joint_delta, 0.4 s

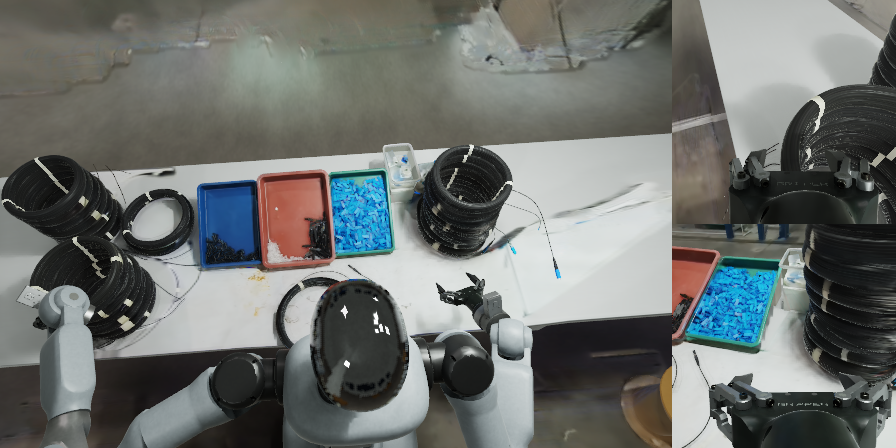R joints -121 73 72 135 21 -32 -37, 302 -350 187, 79 20 -57, 24 -97 0, 102. L joints 151 -28 -110 -97 -123 25 -56, 278 838 282, 28 65 -70, 93 -38 1, 72. Camera -117 31 1371, 48 -2 -88, -8 -100 -2

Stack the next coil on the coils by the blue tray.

L501505519510509486515499
